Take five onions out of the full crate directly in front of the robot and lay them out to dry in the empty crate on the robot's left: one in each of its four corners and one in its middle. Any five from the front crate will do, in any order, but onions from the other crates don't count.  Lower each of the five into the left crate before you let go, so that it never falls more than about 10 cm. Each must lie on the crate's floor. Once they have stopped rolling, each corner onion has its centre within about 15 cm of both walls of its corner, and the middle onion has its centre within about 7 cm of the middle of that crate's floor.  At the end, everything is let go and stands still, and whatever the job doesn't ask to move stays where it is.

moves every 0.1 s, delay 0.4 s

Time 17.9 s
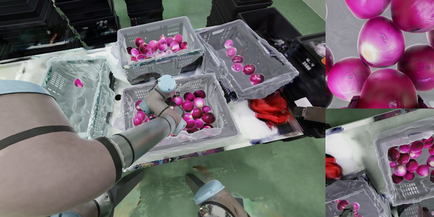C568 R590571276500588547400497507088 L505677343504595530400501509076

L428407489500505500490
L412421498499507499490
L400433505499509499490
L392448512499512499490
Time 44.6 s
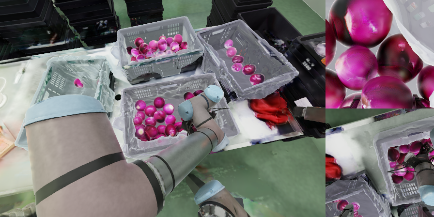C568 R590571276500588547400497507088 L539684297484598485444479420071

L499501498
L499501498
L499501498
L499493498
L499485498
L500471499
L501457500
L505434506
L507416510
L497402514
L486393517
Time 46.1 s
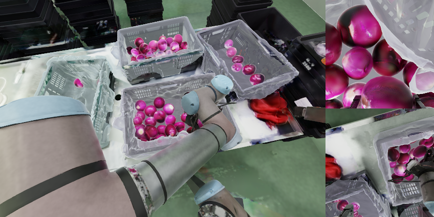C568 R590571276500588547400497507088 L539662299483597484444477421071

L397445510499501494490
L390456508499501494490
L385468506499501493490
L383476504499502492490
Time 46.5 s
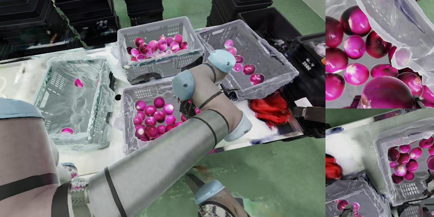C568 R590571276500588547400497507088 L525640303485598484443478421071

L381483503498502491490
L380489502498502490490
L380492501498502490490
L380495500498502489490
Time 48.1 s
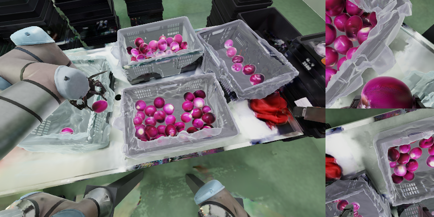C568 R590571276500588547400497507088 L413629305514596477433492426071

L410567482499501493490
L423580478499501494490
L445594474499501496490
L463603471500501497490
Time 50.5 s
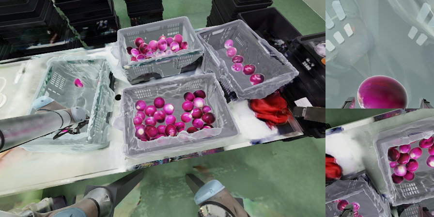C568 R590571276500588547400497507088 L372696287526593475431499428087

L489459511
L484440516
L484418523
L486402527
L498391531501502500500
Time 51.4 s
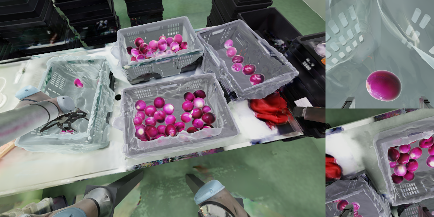C568 R590571276500588547400497507088 L368675294526593474431499428087

L591425527508528494500
L604442523509534493500
L612455520510538492500
L618468517511543491500
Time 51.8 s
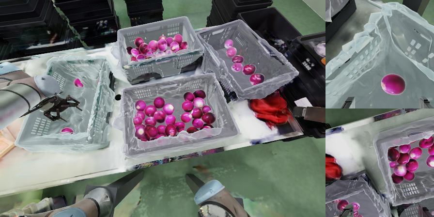C568 R590571276500588547400497507088 L376649302525593474424502435087

L621477515512546491500
L624485512513549490500
L625491511514551490500
L626495510514553489500
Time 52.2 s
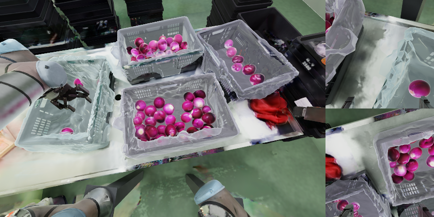C568 R590571276500588547400497507088 L401636308523594474409511459087

L626498508514553489500
L626500508514553489500
L626502508514552489500
L626506508513550490500
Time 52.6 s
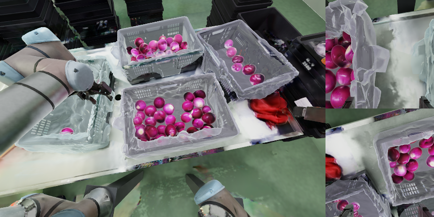C568 R590571276500588547400497507088 L431632312520595475402521500087

L626509507512548490500
L626515506511545491500
L625519505511542492500
L623528503510537493500
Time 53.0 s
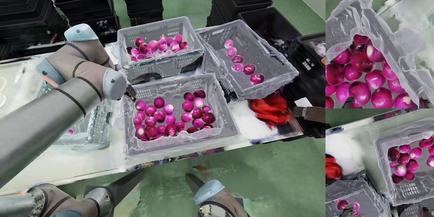C568 R590571276500588547400497507088 L461633314519596478414527544087

L621535502509532494500
L614549498507525495500
L608561496505519496500
L590573492503513497500
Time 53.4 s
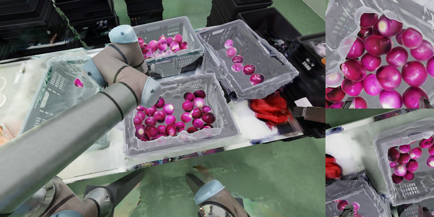C568 R590571276500588547400497507088 L491636316518596480438527574087

L573581489502508498500
L551574488501504499500
L534565489
L519546491
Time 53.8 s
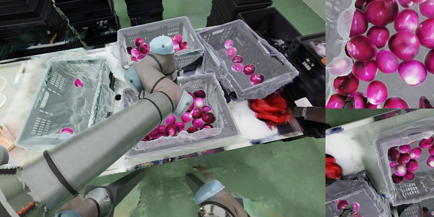C568 R590571276500588547400497507088 L518648316518597482456524586087

L510530494
L504517496
L501509498
L500504499
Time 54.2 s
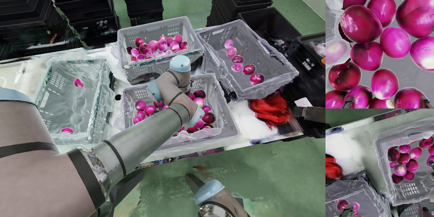C568 R590571276500588547400497507088 L530665314518597482459524588087

L500502499
hold
hold
hold
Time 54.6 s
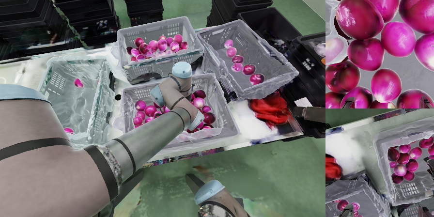C568 R590571276500588547400497507088 L531669313518597482459524588087

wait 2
L502510498
L504520496501500500500
L508539492503501499500
L511555488504501499500
L513564487503501499500
L513568487
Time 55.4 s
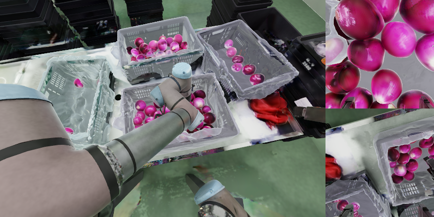C568 R590571276500588547400497507088 L531670313518597482459524588087

L512560489
L510551492
L508541493
L506535495
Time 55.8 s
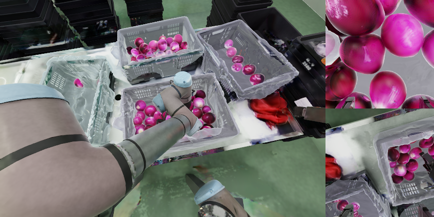C568 R590571276500588547400497507088 L534683310518597484460522589087

L504524496
L503516498
L502509498500500500460
L501504499500500500460
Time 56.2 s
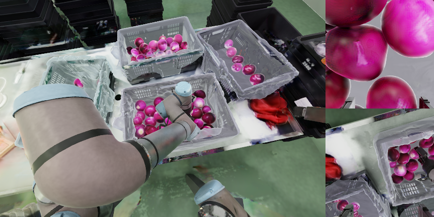C568 R590571276500588547400497507088 L536695308519597485460522589087

L501502500500500500460
hold
L500501500500500500460
L500501500500500500460
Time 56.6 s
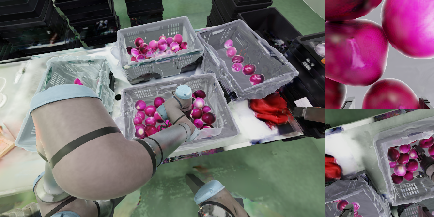C568 R590571276500588547400497507088 L537699307519597485460522589087

L499493501500500500460
L498485502
L496470504
L494456506
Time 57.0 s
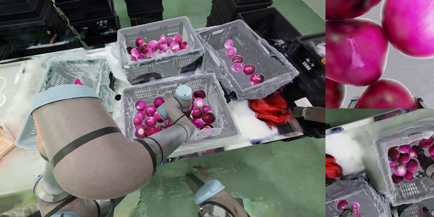C568 R590571276500588547400497507088 L537699307519597485460522589076

L489435510
L484418513
L472406516
L462398518
L446400520501499500490
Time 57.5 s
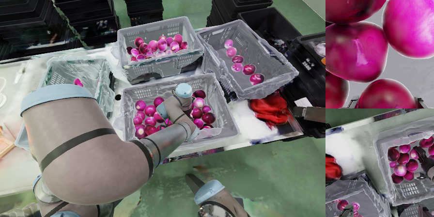C568 R590571276500588547400497507088 L536692308518597484460522589076

L434403520501498500490
L420414520501496500490
L409423519501495500490
L399436517501494500490
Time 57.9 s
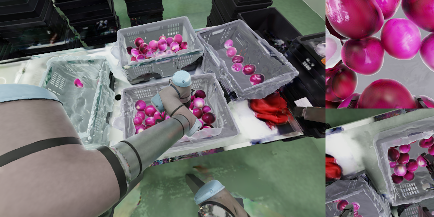C568 R590571276500588547400497507088 L529671312518597484460522589076

L392446517500493500490
L387457515500491501490
L384465515500490501490
L382473513501489501490
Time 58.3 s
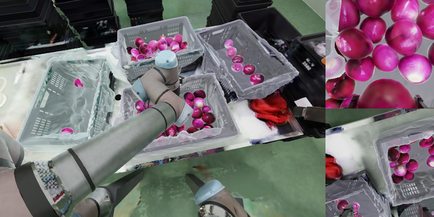C568 R590571276500588547400497507088 L510651317518597486457521588076

L381479513501489501490
L380485512501488501490
L379490511501488501490
L378493511501487501490
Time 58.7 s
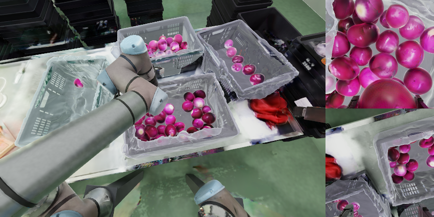C568 R590571276500588547400497507088 L483641320519597487450521584076

L378495510501487501490
L378497510501487501490
L378497510501487501490
L378498510501487502490
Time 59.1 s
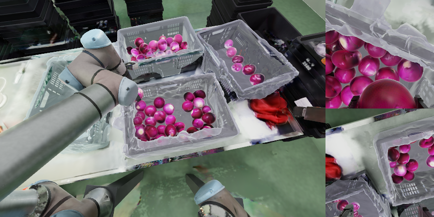C568 R590571276500588547400497507088 L454638324519598489442520579076

L378498510501487502490
L378501511501487502490
L378504510501488501490
L379510510501489501490
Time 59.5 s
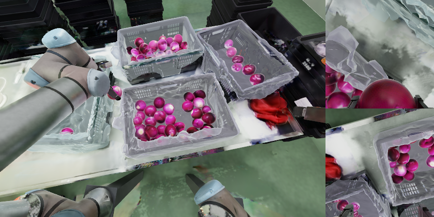C568 R590571276500588547400497507088 L425638326519598492434519572076

L379514510501489501490
L381523510501490501490
L383531510500491501490
L390545509500492501490
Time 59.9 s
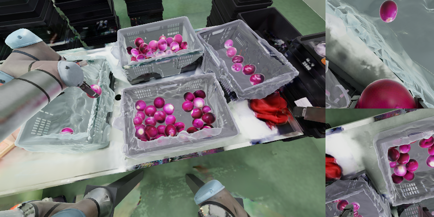C568 R590571276500588547400497507088 L397639329519598495426518565076

L396558509500493501490
L414575507501495501490
L429589505501496501490
L453599503
